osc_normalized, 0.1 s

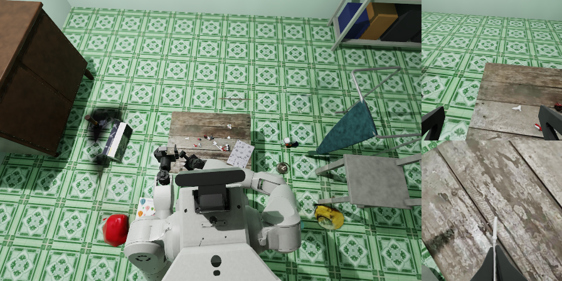R 408 145 50, 36 41 -84, 75 -67 -1, 3. L 454 238 258, 94 -3 -35, -3 -100 0, 89. Camera 60 -3 1391, 34 -1 -94, -8 -100 -1

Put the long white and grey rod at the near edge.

[0.017, 0.012, -0.020, 0.004, -0.004, 0.002, 0.99, 0.000, 0.000, 0.000, 0.000, 0.000, 0.000, -0.98]
